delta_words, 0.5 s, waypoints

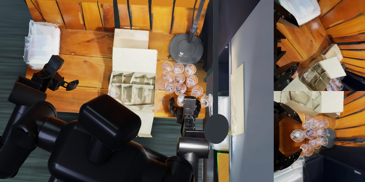R 216 1544 306, 4 70 71, 100 0 -5, 64. L -299 1460 407, 36 82 44, 78 0 -63, 82. Camera 1620, 0 98 22, 100 0 0

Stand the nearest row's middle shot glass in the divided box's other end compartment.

R left 2 down 8 tipaway 0 close 41
